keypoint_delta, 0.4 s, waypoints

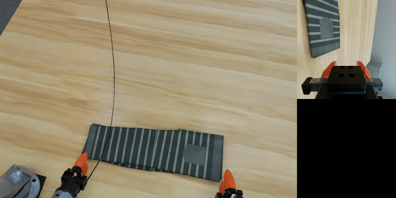R 223 763 72, 13 53 83, 9 -85 53, 45. L -204 826 133, 21 53 82, 13 -85 51, 45. Camera 918, 0 92 39, 100 0 0

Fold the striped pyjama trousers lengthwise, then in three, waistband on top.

R505489503500503497500496502 L500495498500497502499504498
